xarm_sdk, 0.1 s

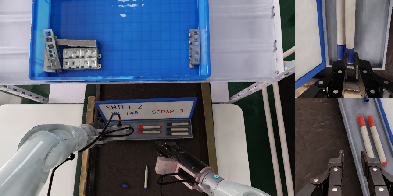R 427 18 120, 33 59 -74, 94 -17 29, 23. L 485 230 80, 15 -4 -99, -99 -8 -15, 10. Camera 452 25 871, 22 6 -97, 5 -100 -5
right.set_servo_cartesian([427.0, 17.7, 119.8, 158.8, -37.7, 93.0])
right.set_gripper_position(202)
left.set_servo_cartesian([484.9, 229.9, 80.2, -171.3, -3.2, -86.1])
left.set_gripper_position(83)

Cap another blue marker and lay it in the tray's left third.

right.set_servo_cartesian([431.8, 19.6, 122.6, 159.4, -38.1, 91.1])
right.set_gripper_position(213)
left.set_servo_cartesian([479.0, 229.8, 75.0, -172.0, -3.0, -86.0])
left.set_gripper_position(0)
